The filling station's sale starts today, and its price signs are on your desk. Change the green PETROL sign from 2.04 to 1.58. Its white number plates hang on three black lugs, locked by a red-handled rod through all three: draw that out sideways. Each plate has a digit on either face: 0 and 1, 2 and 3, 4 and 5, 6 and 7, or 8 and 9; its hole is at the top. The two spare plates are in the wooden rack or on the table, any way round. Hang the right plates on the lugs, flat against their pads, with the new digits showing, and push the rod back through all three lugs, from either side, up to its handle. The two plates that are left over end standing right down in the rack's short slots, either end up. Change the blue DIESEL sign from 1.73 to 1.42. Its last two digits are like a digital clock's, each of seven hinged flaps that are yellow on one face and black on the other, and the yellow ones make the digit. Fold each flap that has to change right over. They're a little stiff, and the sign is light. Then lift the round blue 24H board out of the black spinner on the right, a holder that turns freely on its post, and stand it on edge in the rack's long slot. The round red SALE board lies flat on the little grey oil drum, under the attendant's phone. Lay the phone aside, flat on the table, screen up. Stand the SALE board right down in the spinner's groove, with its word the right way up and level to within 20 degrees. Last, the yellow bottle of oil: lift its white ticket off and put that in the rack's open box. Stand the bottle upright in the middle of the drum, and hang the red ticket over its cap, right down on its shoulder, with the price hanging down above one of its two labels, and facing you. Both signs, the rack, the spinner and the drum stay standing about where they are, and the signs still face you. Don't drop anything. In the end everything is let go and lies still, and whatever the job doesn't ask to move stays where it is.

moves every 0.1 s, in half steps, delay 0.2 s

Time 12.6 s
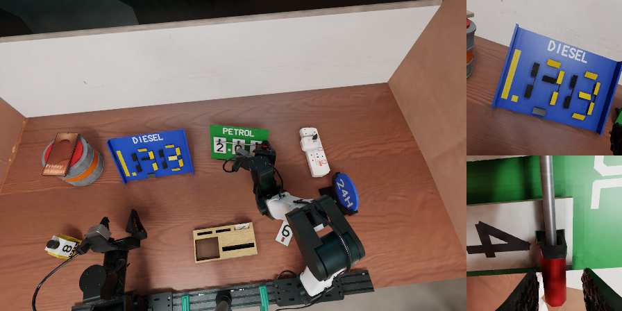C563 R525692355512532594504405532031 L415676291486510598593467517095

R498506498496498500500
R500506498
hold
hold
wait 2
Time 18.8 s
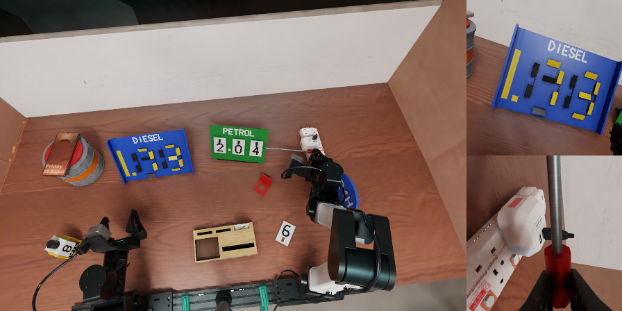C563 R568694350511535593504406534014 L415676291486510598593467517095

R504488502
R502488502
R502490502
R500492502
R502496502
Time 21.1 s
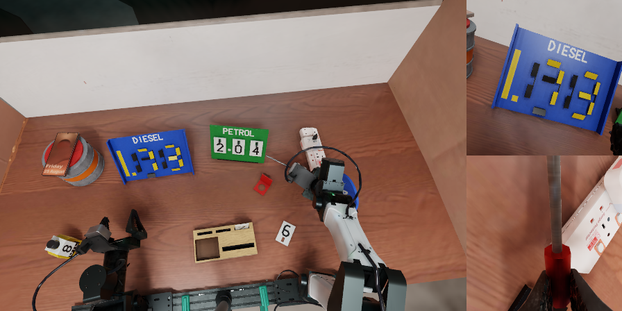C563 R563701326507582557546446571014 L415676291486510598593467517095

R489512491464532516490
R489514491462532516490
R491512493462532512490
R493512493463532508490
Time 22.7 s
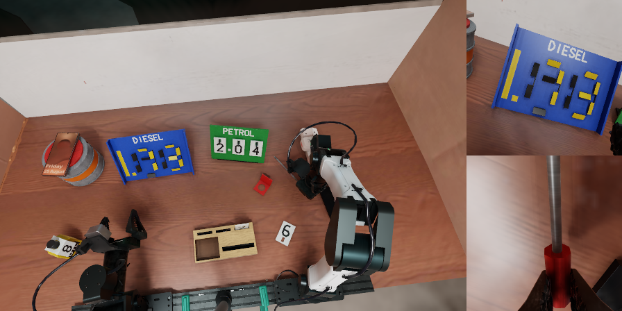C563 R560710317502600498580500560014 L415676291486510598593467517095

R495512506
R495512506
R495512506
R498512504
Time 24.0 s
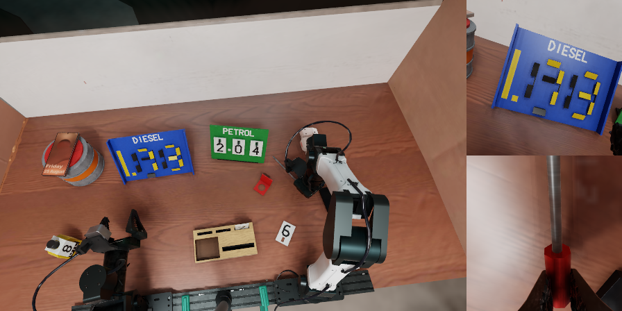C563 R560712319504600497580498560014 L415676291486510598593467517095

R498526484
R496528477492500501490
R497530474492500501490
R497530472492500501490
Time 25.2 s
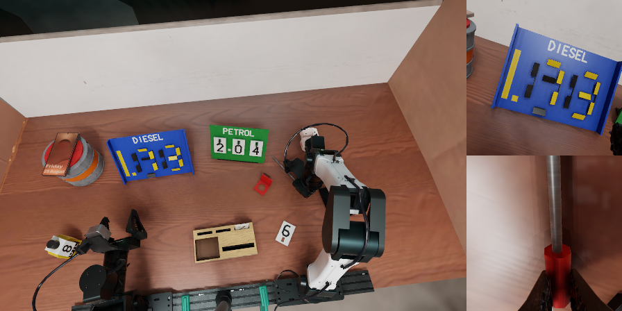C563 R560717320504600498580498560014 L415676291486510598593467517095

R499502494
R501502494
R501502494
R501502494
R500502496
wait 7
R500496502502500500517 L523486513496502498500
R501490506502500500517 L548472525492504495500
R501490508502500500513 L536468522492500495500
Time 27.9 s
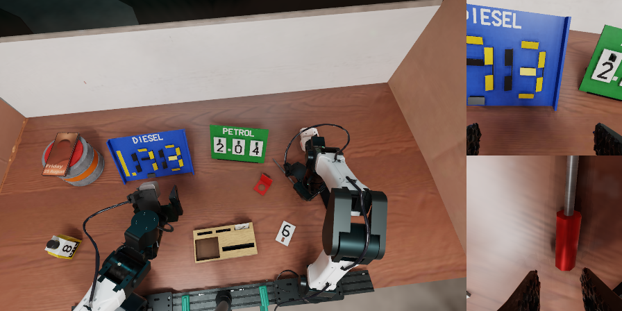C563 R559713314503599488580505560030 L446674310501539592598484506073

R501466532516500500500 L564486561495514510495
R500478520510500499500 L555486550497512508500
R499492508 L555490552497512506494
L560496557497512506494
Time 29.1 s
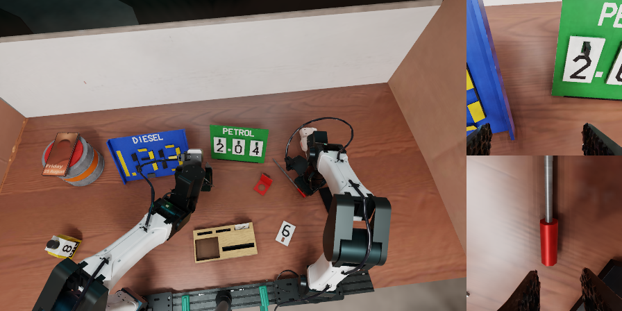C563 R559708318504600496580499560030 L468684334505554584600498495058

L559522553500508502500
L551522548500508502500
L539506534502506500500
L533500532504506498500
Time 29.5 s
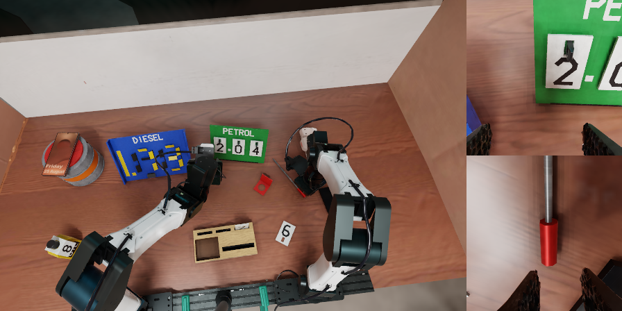C563 R559708319504600496580499560030 L475691341506557582600500493058

L529500531506506499500
L529504531504504498500
L523508527
L522502524
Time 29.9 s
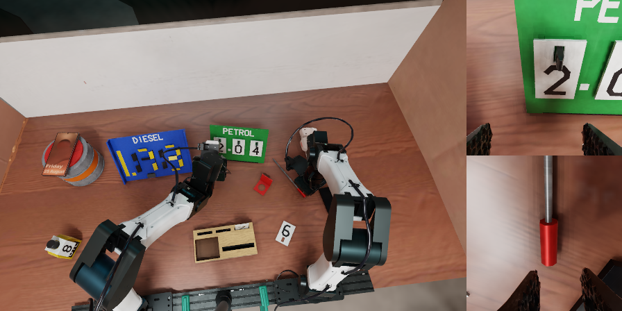C563 R559708319504600496580499560030 L478693345507557582600500492058

L522498524504504498500
L522498524504504498500
L522498524
L520498524
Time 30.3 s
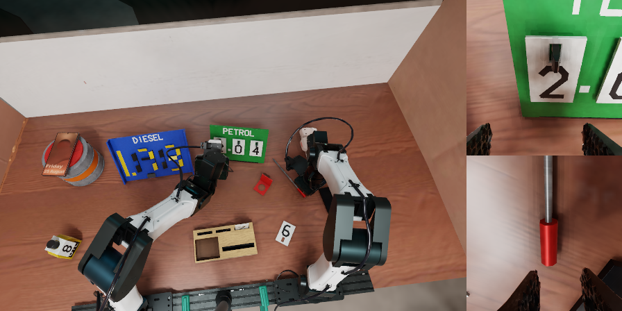C563 R559708319504600496580499560030 L479696347506558581600501492058

L516494520
L514492516
L513490513
L513490513
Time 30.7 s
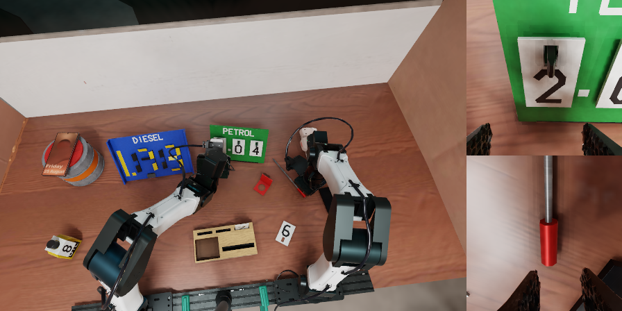C563 R559708319504600496580499560030 L480697348506558581600501492058

L513490513
L513490513
L509492511
L505496507
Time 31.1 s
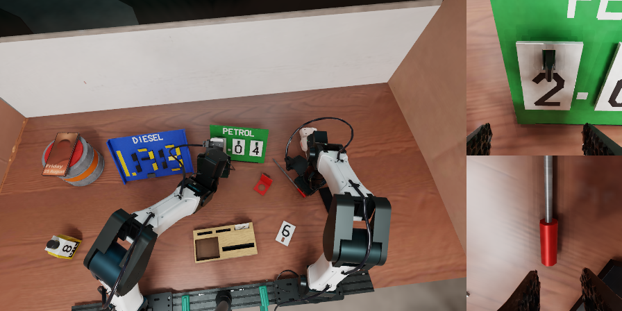C563 R559708319504600496580499560030 L480697349507557582600501491058

L504498502
hold
hold
hold
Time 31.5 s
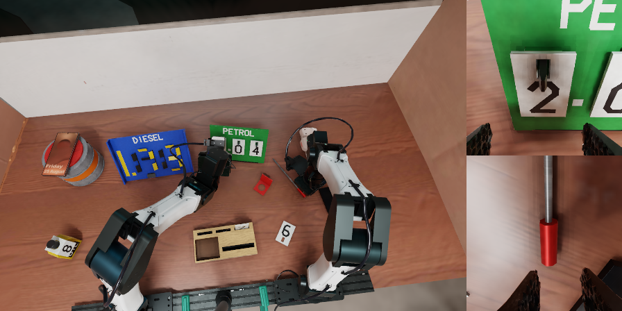C563 R559708319504600496580499560030 L481696350508556582600501491058

L503508512
L506516523
L505518525
L504518521
L500512520500502500500
L498508520
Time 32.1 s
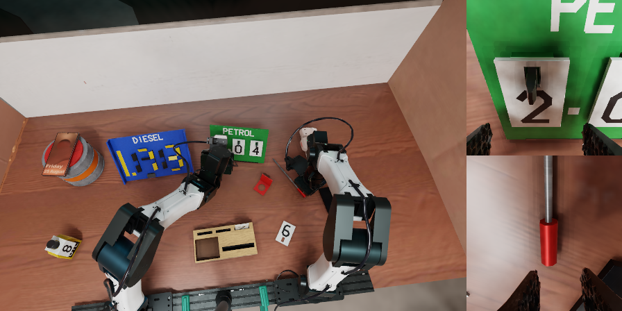C563 R559708319504600496580499560030 L483698353508557582599501490058

L493506513
L490508515
L490508517
L490510519
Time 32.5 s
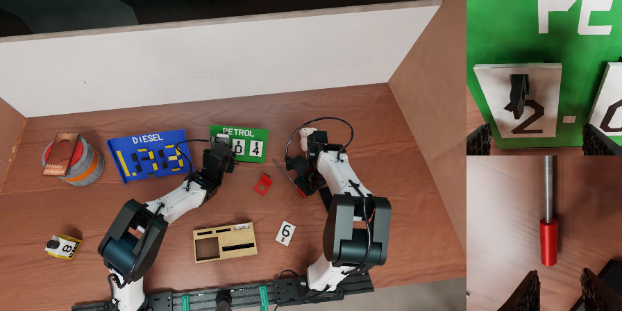C563 R559708319504600496580499560030 L485700355510556582599500488058

L488508515
L487506511
L487502509
L487502509
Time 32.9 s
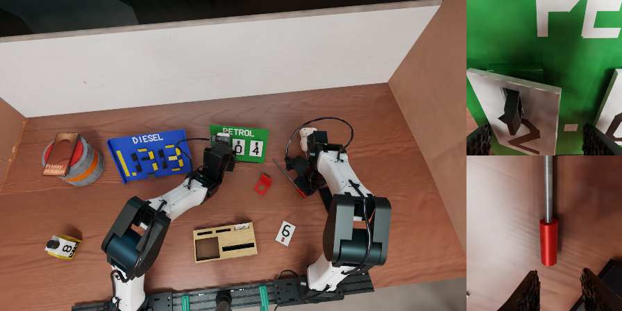C563 R559708319504600496580499560030 L485701357510556582599501488058

L489502509
L487502507
L489502507
L489502505
hold
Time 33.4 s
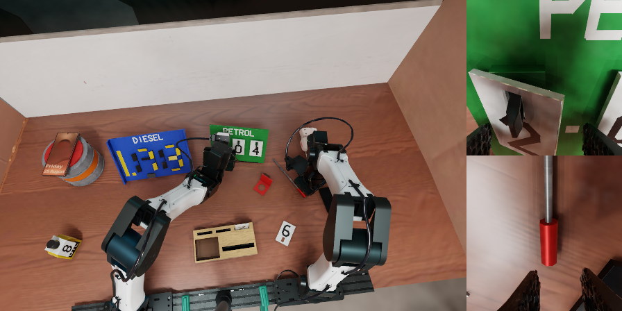C563 R559708319504600496580499560030 L484701357510556582599500488058

L502498496
L504498496
L504498496
L504498496
L504498496
L504498496
L502498498
hold
L502498498500500500477
L502498498500500500477
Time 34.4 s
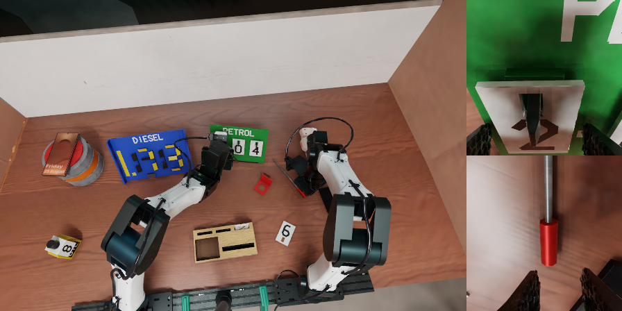C563 R559708319504600496580499560030 L483702358509557582599500489058

L500498500500500500489
L500498498500500500492
L500498500500500500492
L500498500500500500492
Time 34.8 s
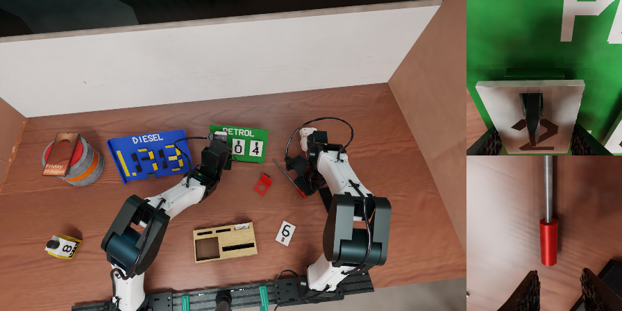C563 R559708319504600496580499560030 L483702358509557582599500489043

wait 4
L501492494502498500490
L499484490
L498480480
L499478472502498498490
L496476465
L492480465
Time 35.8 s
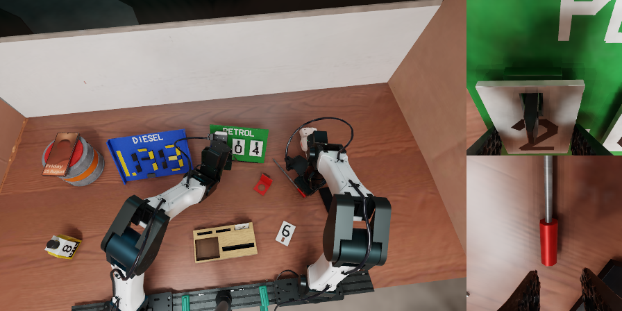C563 R559708319504600496580499560030 L483701357509557582599500489043

R498500500500500502500 L492480463
R494500499502500504500 L490480459
R474480499503510510500 L488474444510500505490
R450460495506520517500 L483468430515504512490
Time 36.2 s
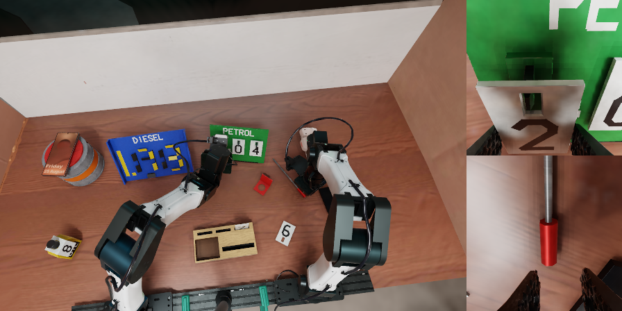C563 R559708319504600496580499560030 L483699353510557582599500488043

R454464499506520515500 L486474446513502511490
R446456512508524517500 L491476457516504516490
R442454516506530521500 L494480465520506520490
R436448519506532523500 L495488457520508524490
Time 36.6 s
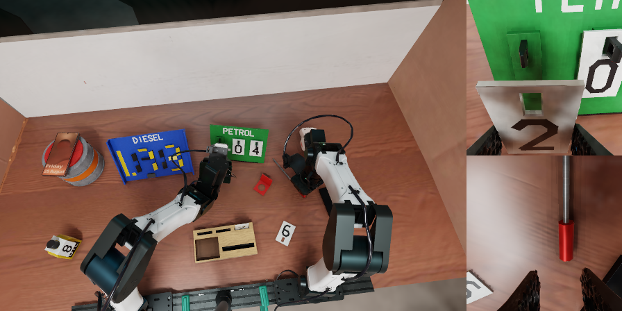C563 R554703318500600499583501555030 L483695345512552584599503484043

R429444523503536525514 L499484458523508527490
R425444524499538526514 L500480460525508529490
R429454523495536524506 L500482464523506529490
R432456519493534525509 L498478466523504529490
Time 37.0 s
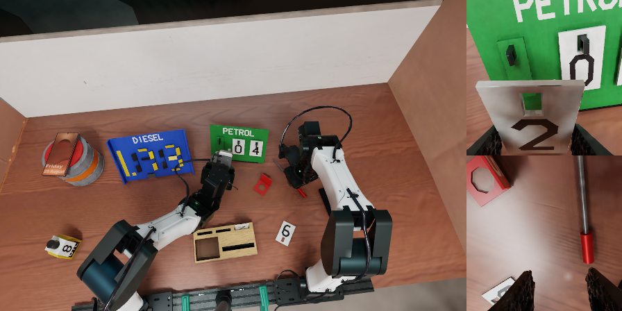C563 R545694321491600502590507544040 L486693340514543589597513479043

R432458515491534525509 L498472466523502527490
R428458514489534527505 L500468464525502527490
R447478510490526521500 L495476471518500520490
R447478508488526521510 L493474471518498520490
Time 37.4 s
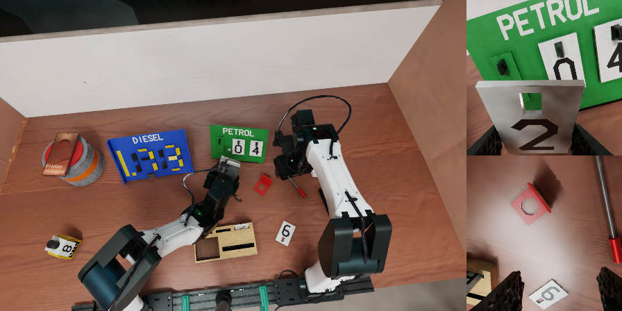C563 R535684324482598505594516530052 L489689336515533593593526476043

R445472504486526521509 L493468469522498520490
R433458507487528525500 L500458464526498521490
R447470506490522521500 L495470469518498518490
R445472502486522521510 L491474471516496518490
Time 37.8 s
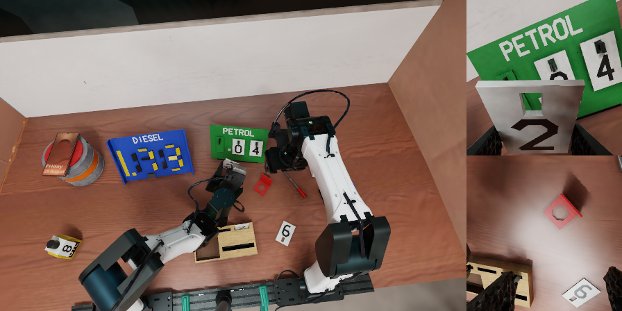C563 R527676326474596506595525518061 L492684332515523596590536477043

R442468496482524522510 L489470471518496516490
R430456496483526524505 L492466467520498516490
R448474500484522520500 L489476473515496514490
R448480496480522520500 L484490482507496511490
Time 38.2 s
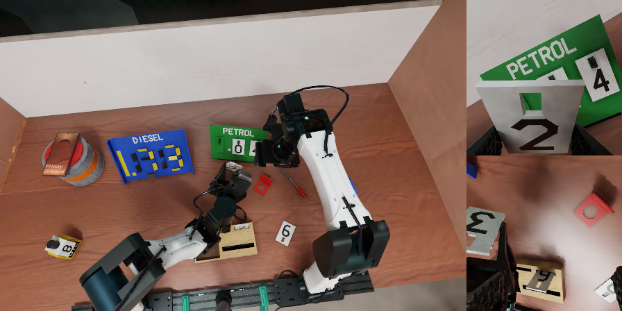C563 R518667326466594507594534508071 L494679329516513598588544480043

R450486495478522518500 L483498488503494508490
R446484494478520518500 L483498488502496504490
R452486495480518516500 L485496490
R468498499483514512500 L485498488
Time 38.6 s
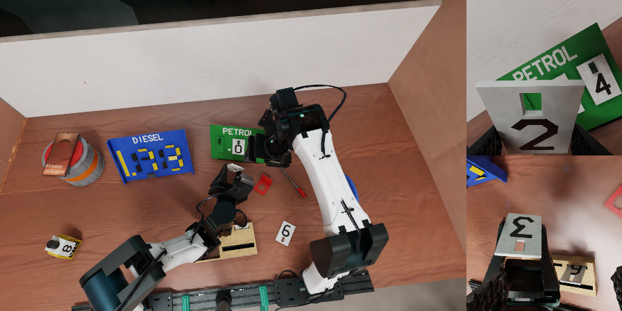C563 R511660325459591507591542497071 L494677327515510598585549482043

R472514499483512510500 L489496493
R474526499485508508500 L494498495
R472530499485506506500
R474534497485506506500
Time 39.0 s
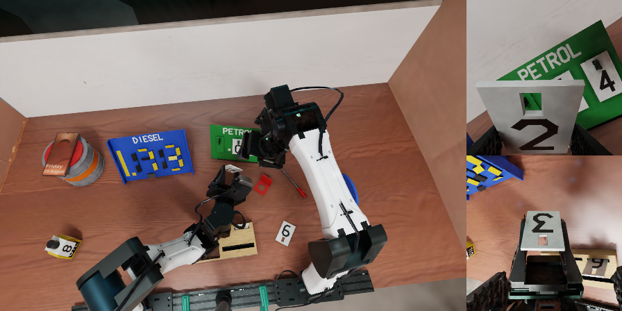C563 R506657324454589506588546490071 L493676326514509599585550483043

R476538495483506504500
R479538494483504504500
R479538494485504504500
R483536494485504504500
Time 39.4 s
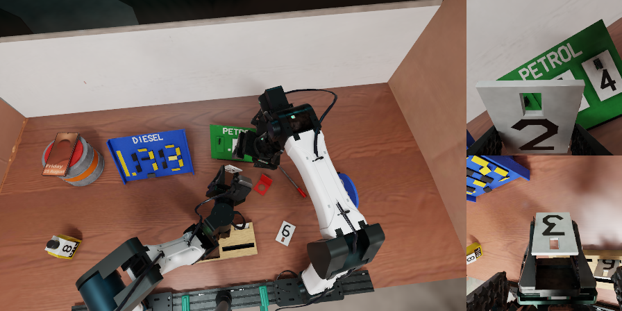C563 R503657324452588506587548487071 L492676326514509599585550483043

R489532493486502502500
R492528495488502503500
R494526497490500501500
R494526497490500501500
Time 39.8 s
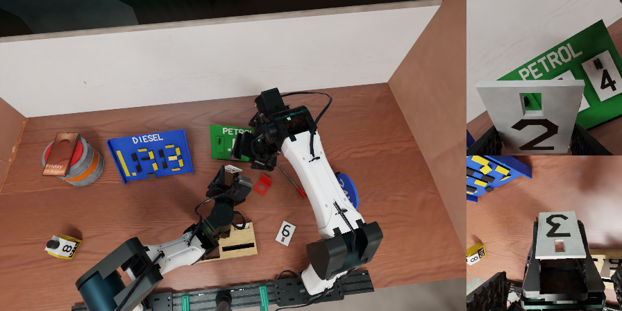C563 R501658324451587505586549485071 L492676326514509599585550483043

R494528497490500501500
R494526497492500501500
R496520500494500501500
R498512500
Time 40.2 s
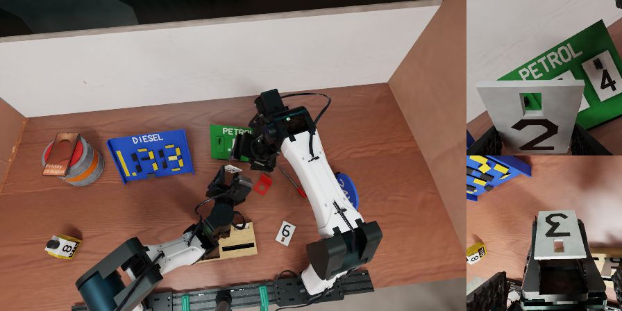C563 R501660323451587504586549484071 L492676326514509599585550483043

R498506500
hold
hold
hold
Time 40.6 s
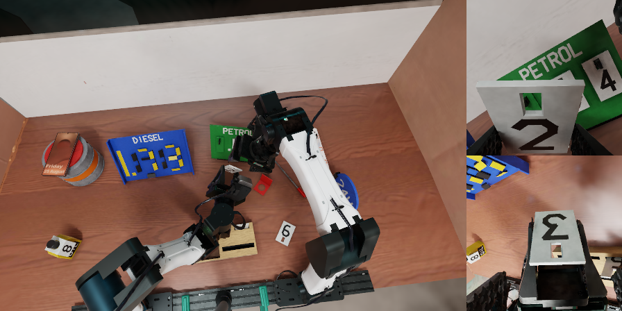C563 R500662323450587502585549483071 L492676326514509599585550483043

hold
R494514503498500498500
R487526505
R488526503
R490526501
R492520501
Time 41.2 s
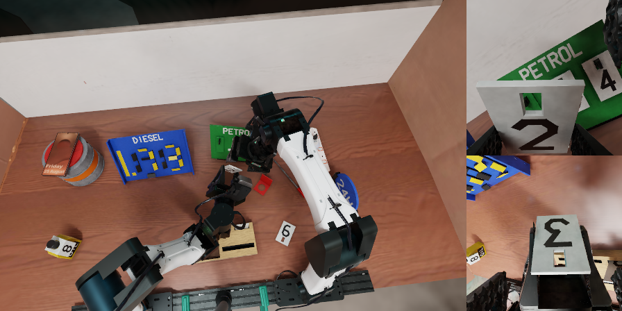C563 R499664324450587502585549483071 L492676326514509599585550483043

R492520501498502498500
R496516500
R498514502
R498516502
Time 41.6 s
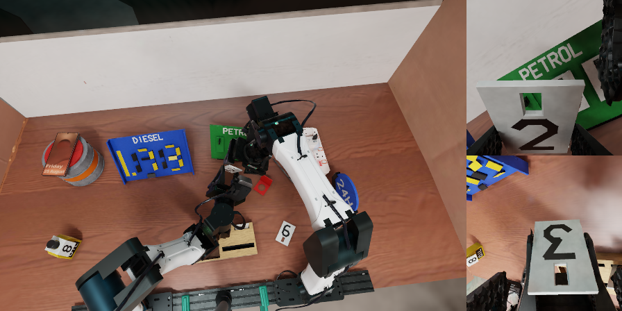C563 R497667324450587501585549482071 L492676326514509599585550483043

R496518502
R496518500
R498512500
R502506500
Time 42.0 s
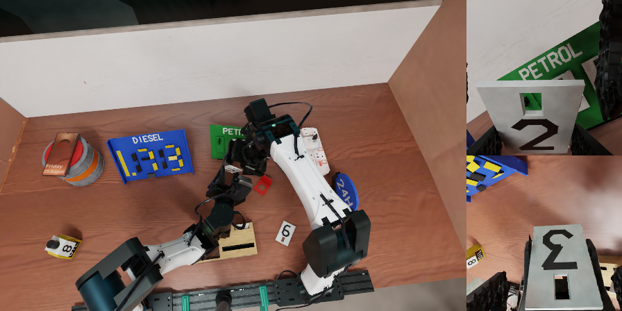C563 R495670324450586501585550482071 L492676326514509599585550483043

R504502502
R504502504
R504502502
R504502502
R504502502
R504500502
hold
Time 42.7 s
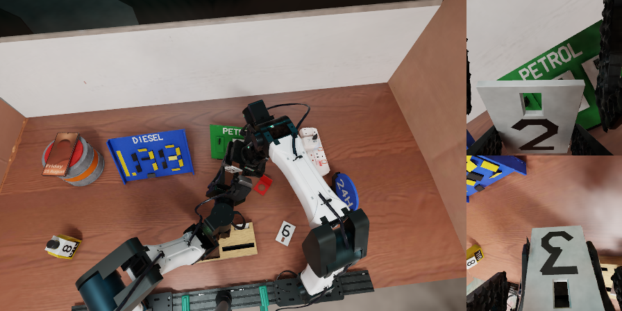C563 R495671323450587500585549482071 L492676326514509599585550483043

hold
R500500502500500500464
R500498502500500500464
R500498500500500500483
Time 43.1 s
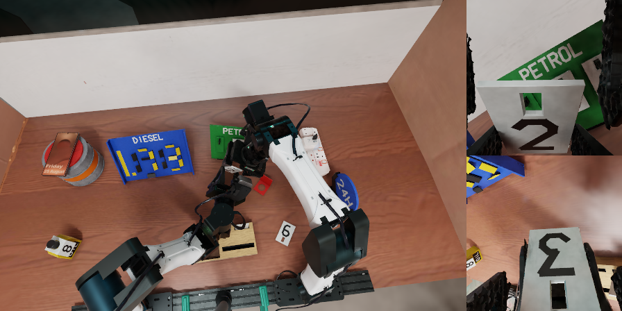C563 R495671324451587501586548482062 L492676326514509599585550483043

R500498500500500500492
R500498500500500500492
R500498502500500500492
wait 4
L500500500500500500516
L500500500500500500516
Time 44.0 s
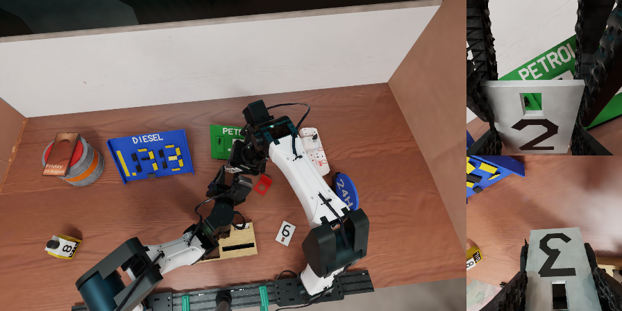C563 R495671324451587501586548482044 L492676326514509599585550483043

L498500486500500500510
R500492500 L497498472
R500492500 L488498446498498502500
R500492500 L475500429496496504500
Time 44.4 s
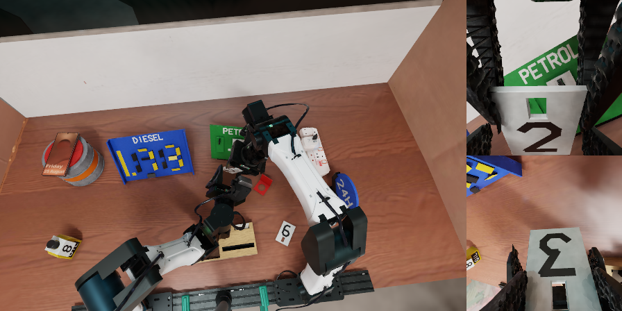C563 R495672324452587500586548481044 L493676325515509599585549483058

R500492500 L474502447496496504500
R500492498 L451498471496492504500
R500494496500500500490 L429494488493490505500
R500494496 L414488491493492505500
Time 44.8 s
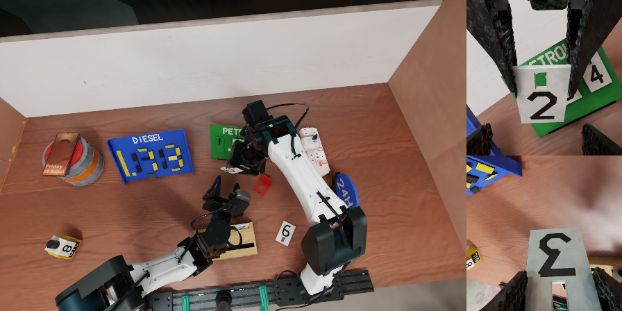C563 R495672324452587500586548481044 L491673315516509598585550481058

R500494496 L430488498496492500500
R492506483496496496490 L433494505494492501500
R485516468493492491490 L429506506487494507500
R478524459491490487490 L415500507487492505500
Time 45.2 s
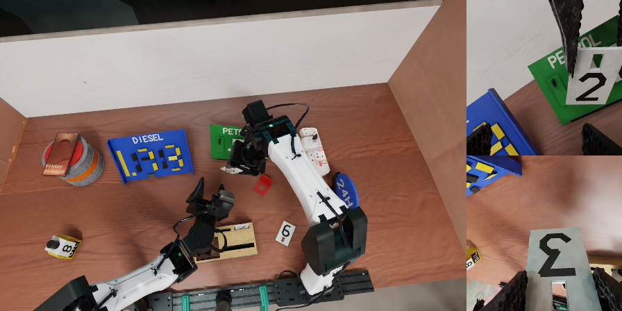C563 R495672323452588499586547481044 L479669313511510599585551485058

R483524468493492489490 L437496505492496499500
R486534462490492485490 L443492508492496499500
R489544453488490481490 L438496511490496503500
R484554442484488476490 L426484514490492501500
